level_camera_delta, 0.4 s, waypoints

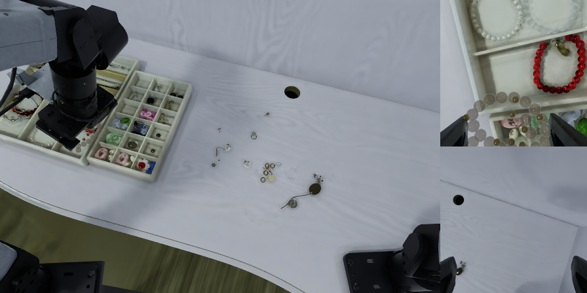R 372 261 327, -1 89 46, 100 -2 5, 98. L -238 496 283, -29 96 -1, 46 14 88, 69. Camera 567, 3 89 46, 100 -3 0

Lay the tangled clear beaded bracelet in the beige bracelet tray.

R500500500 L474510527516481498496
